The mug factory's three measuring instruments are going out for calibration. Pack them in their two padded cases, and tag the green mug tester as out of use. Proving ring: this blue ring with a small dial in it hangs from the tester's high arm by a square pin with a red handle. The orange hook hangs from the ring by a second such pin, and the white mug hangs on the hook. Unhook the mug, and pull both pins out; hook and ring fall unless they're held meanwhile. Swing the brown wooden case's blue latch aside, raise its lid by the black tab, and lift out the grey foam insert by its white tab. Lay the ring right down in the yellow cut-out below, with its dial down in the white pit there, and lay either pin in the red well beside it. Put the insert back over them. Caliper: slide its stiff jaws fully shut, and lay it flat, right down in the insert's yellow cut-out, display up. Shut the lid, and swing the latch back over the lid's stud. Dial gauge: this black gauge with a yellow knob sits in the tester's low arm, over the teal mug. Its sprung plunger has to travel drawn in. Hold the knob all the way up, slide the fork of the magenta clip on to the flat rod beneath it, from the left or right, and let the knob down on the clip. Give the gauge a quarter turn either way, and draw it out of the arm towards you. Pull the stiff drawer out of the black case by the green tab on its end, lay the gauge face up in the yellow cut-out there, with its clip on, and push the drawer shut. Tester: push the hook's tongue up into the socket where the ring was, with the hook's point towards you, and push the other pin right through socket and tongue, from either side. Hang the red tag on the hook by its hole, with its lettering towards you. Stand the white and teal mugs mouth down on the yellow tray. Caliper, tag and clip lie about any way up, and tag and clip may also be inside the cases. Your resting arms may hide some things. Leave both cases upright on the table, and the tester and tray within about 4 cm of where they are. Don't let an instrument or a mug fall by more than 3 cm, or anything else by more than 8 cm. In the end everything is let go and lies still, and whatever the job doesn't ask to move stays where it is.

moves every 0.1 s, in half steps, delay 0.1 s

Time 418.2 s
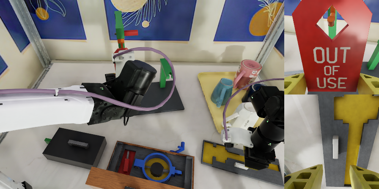C546 R579634310500600499532501595030 L485591365487528595599499514058

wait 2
L502500506
L501500512
L501502514500504498490
L503502516
L505502516502506498490
L507502516502506498490
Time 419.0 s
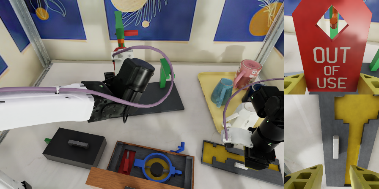C546 R579634310500600499532501595030 L484591367486529595599500514058

L507504516502506498490
L505506518
L507506516
L507506516
L507506516502504496490
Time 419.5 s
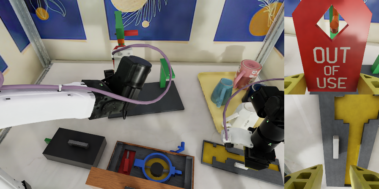C546 R579634310500600499532501595030 L483592370486528595599501514058

L507504516502504496490
L507506516502504494490
L509506515502504494490
L511504513504504494490
L511506513504504494490
